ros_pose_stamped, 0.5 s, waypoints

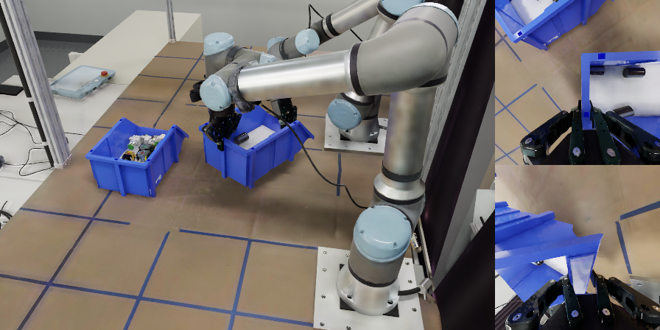R 258 -182 115, -22 69 -69, -46 -70 -54, 42. L 425 68 196, 0 0 -100, -56 -83 0, 17. Camera 177 1078 901, 14 -79 -60, -98 -17 0
right_pose: {position: {x: 0.2584, y: -0.1824, z: 0.1154}, orientation: {x: -0.902, y: 0.183, z: 0.194, w: 0.341}}
right_gripper: {position: 0.0421}
left_pose: {position: {x: 0.4251, y: 0.0679, z: 0.1962}, orientation: {x: 0.957, y: -0.291, z: 0.001, w: 0.002}}
left_gripper: {position: 0.0167}

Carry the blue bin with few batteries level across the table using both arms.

right_pose: {position: {x: 0.3034, y: 0.0212, z: 0.1154}, orientation: {x: -0.901, y: 0.183, z: 0.194, w: 0.341}}
right_gripper: {position: 0.0021}
left_pose: {position: {x: 0.4713, y: 0.2713, z: 0.1954}, orientation: {x: 0.957, y: -0.291, z: -0.001, w: 0.001}}
left_gripper: {position: 0.0000}
